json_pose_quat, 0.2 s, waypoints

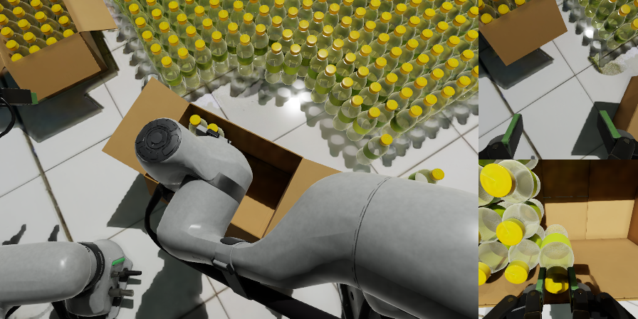R 191 79 192, -2 0 -100, -46 -89 1, 30. L 343 445 370, 44 -2 -90, 3 -100 4, 90. Camera 57 -47 925, 28 3 -96, 2 -100 -3
{"right": {"position": [0.191, 0.079, 0.192], "rotation": [0.005, 0.972, -0.235, -0.010], "gripper": 0.030}, "left": {"position": [0.343, 0.445, 0.370], "rotation": [0.015, 0.974, 0.021, 0.226], "gripper": 0.090}}

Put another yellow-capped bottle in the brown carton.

{"right": {"position": [0.189, 0.080, 0.169], "rotation": [-0.001, 0.973, -0.229, -0.002], "gripper": 0.000}}
